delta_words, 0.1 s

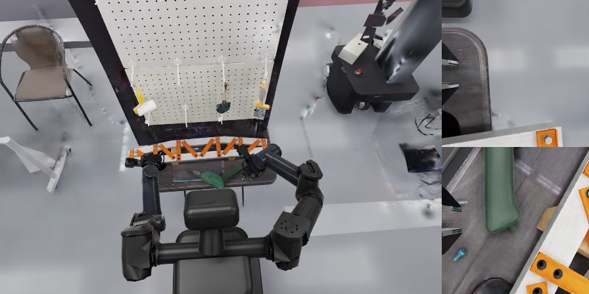R 137 1396 614, -16 97 19, 81 2 59, 19. L -400 1396 601, -26 97 1, 0 -1 100, 19. Camera 1452, -1 87 49, 100 1 0

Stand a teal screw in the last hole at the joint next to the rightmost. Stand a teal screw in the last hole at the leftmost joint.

R right 11 down 12 near 5 tipnear 6 ccw 2 tipright 5 open 1 L left 4 down 12 near 12 ccw 10 tipright 8 open 1
